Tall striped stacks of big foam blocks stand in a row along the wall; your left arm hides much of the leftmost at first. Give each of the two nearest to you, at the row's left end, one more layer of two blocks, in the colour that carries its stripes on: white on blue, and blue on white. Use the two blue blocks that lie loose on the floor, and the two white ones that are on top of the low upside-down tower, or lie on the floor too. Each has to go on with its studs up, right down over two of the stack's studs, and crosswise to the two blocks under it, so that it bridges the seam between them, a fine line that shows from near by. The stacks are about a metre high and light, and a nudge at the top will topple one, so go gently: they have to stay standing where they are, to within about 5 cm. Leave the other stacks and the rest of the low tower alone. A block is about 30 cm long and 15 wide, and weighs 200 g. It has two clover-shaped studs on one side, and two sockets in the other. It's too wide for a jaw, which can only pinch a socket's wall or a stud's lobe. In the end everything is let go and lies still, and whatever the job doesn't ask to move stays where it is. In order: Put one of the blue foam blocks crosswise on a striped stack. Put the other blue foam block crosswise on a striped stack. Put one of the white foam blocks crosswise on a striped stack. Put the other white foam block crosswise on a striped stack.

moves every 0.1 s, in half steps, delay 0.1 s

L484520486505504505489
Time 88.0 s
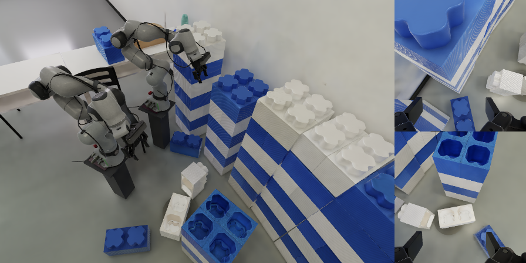C551 R444732398542588478455499411088e316687478 L524736559542589480455501411088e382687609

L468540472508508511489
L449570450513512518491
L437588434515516524500
L433606420518520528500
L432616416518522532500
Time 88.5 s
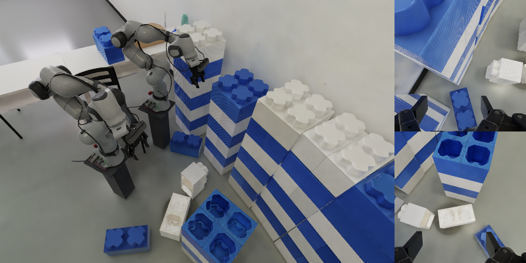C551 R444732398542588478455499411088e316687478 L518746554534593484449504414077e385686610

L438626417519522534500
L447632422519522536500
L460640431517520534500
L471646437517518534500
L479654448514518532500
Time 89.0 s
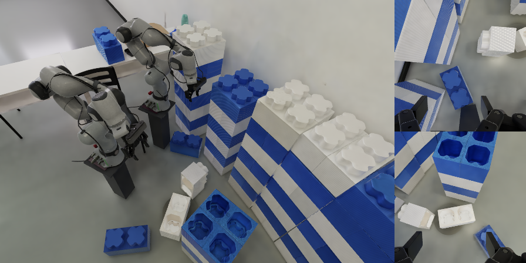C551 R444732398542588478455499411088e316687478 L507769542514599493437503422077e399675608

L482658456514518532500
L483662464512518531500
L484664472512516531500
L485662478512516529500
L487662482514514526500
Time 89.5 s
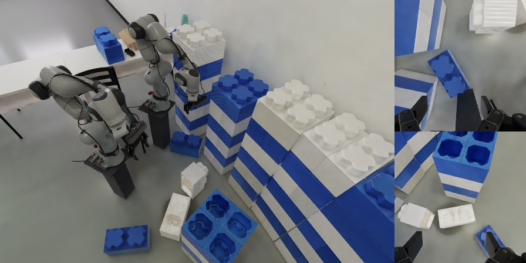C551 R444732398542588478455499411088e316687478 L502797539496600502430499429077e426662593

L490662483513514524500
L490664485513514522500
L491666491513516520500
L489668495513516518500
L490670501512516517500
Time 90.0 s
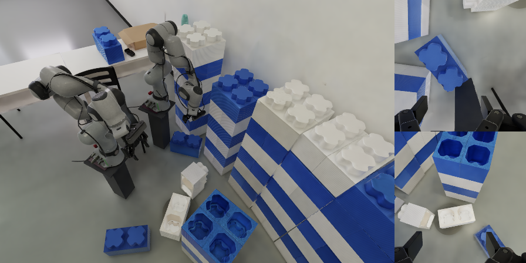C551 R444732398542588478455499411088e316687478 L498824540483598511426494434077e456663572

L489672506514516514500
L490672513513514510500
L490672517515514508500
L491672523515514506500
L491672525517514504500
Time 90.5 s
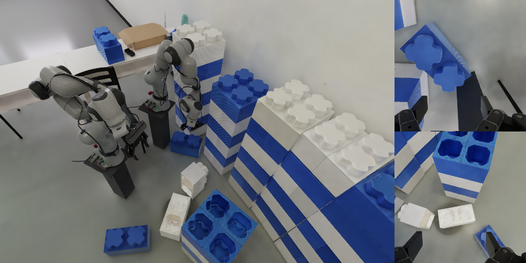C551 R444732398542588478455499411088e316687478 L493852543476595520421492440077e482681553

L492672529516514500500
L490670534516514498500
L489670538514512496500
L489668542514512496500
L490664544509510495500
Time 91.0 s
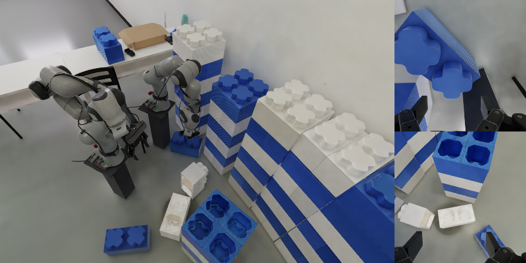C551 R444732398542588478455499411088e316687478 L489880550475592530417496445077e493707536

L490660544507510495500
L491644540505508495500
L493628535503506496500
L501588520501504496500
L509554507
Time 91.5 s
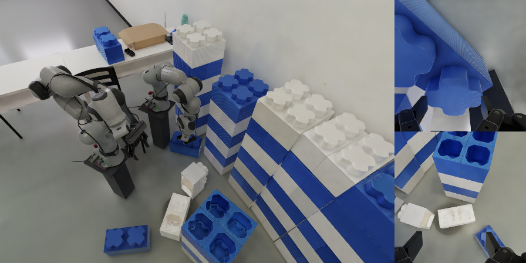C551 R444732398542588478455499411088e316687478 L484904559477591535415498448077e496733528

L514526498
L515510492
L513504492
L511502494
L508502497
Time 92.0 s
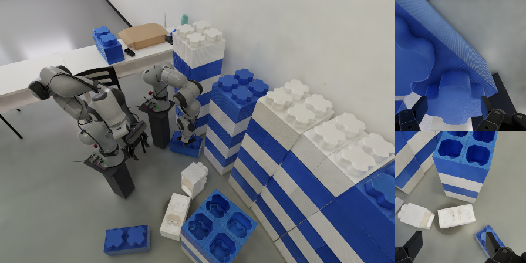C551 R444732398542588478455499411088e316687478 L485909559477591535415499448077e496739527

L504502497
hold
hold
hold
hold
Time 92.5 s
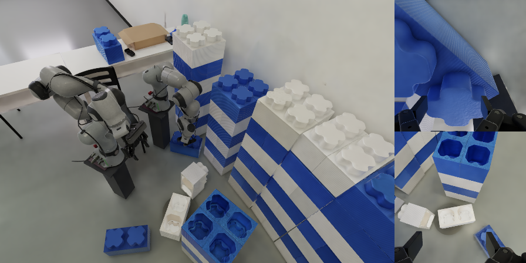C551 R444732398542588478455499411088e316687478 L485909559479591535414500449077e495740526

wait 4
L497518504
L493538511500500498500
L490550517
L489558522
L489554520
L492550517
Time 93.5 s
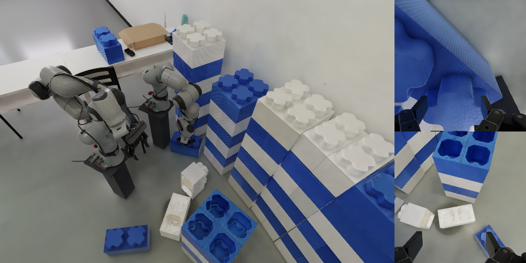C551 R444732398542588478455499411088e316687478 L484915561479591535414500449077e495746526

L494544513
L495542511
L495538511
L495538511
L497534510
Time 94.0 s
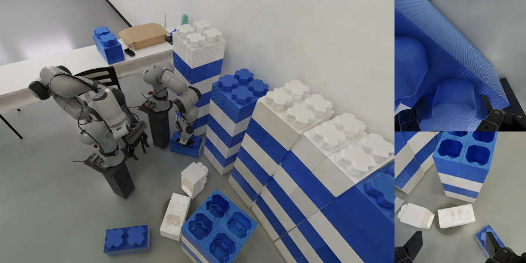C551 R444732398542588478455499411088e316687478 L482922564480591535414500449077e495754527

L497530508
L499522504
L500514500
L500506500
L502502498
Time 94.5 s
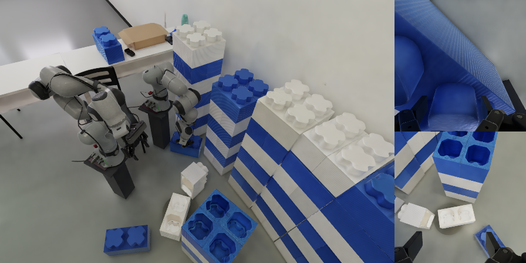C551 R444732398542588478455499411088e316687478 L482927566480591536414501450077e494758528

L502500498500498500460
L502498498500498500460
L500498498500498500460
L498498500500498500460
L498498500500500500460
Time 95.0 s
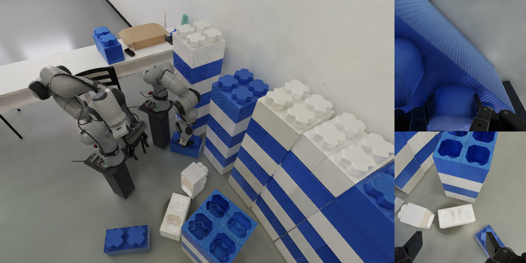C551 R444732398542588478455499411088e316687478 L482927565480591535414501450055e494759528

L498498500500500500460
L498498500500500500460
R505530491499494506500 L498468500500500500460
R508558481500488512500 L498438500
R514598468499478520500 L496394501500502502490
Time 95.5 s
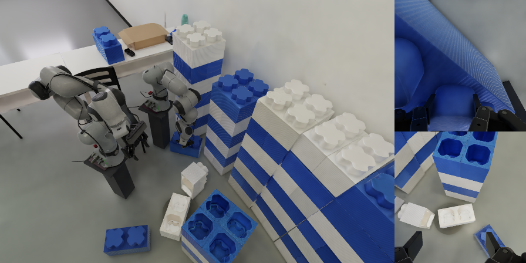C551 R444734398541589479456499410088e317686477 L482927565480592535414501450054e494757528

R520626455498472527500 L492350501502504502490
R523646448498466529500 L484306498504510503490
R523658446496462533500 L473276494507518505490
R521662447496460533500 L452274458503526508490
R517662447496460533500 L436284426502532512490
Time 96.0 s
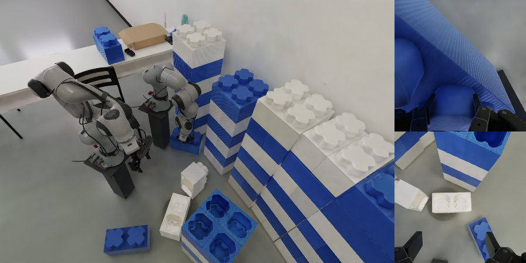C551 R445757392529594484472493404088e328675469 L482907563482592535412501452054e492739525

R513664448496460531500 L424298399502536516490
R509664448496460531500 L419310382500536518490
R503666449494458531500 L436304385502536518490
R501666449494458531500 L454296395504534518490
R497666448494458529500 L481284418506532517490
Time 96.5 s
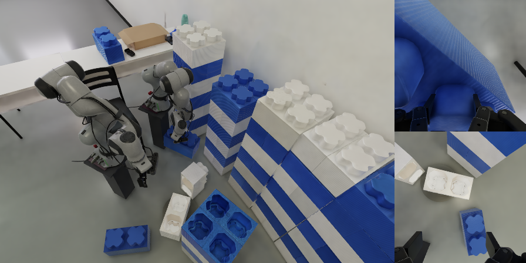C551 R445786386514598488498488401088e352663452 L471878541482591538405494470054e477706524

R497666446494458529500 L501276431508530517490
R495666444494456529500 L519270447508528515490
R493668445494456527500 L531270458508524515490
R489670445495456525500 L541274462508520513490
R485672446495456525500 L546278464506518513490
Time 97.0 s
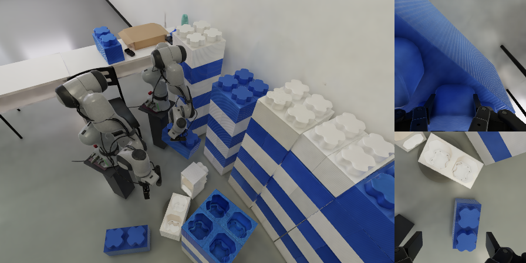C551 R441815381500599488524488404088e383663436 L474843525483588545402488486054e465678542

R480674444497454523500 L548282467506516513490
R478674444497454521500 L546284470504516514490
R477674447496454519500 L547286475504514512490
R473674447498456516500 L545286478502514512490
R471674449498456514500 L542286484502514512490
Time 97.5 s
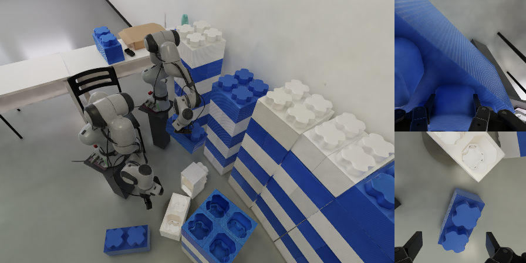C551 R435844375489598486549493413088e413679421 L485806517485586549401486495054e454665560

R471674449498456514500 L543286488500514512490
R471674449496458513500 L542286494499512510490
R471674451495458511500 L542286498499512510490
R473674451495460509500 L541284505499514508490
R473674451497462506500 L544284510499516506490
